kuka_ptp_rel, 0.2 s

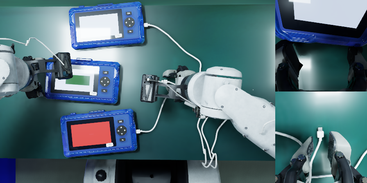R joints -56 -55 34 -103 -59 -31 63, 344 -54 18, 14 39 -91, 99 -9 12, 25. L joints 40 -32 -19 -94 46 -41 -60, 351 323 13, -1 -1 -100, -99 -15 1, 81. Camera 299 2 874, 2 4 -100, 0 -100 -4

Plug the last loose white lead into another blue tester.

R: GRIP(0.0)
L: GRIP(79.8)
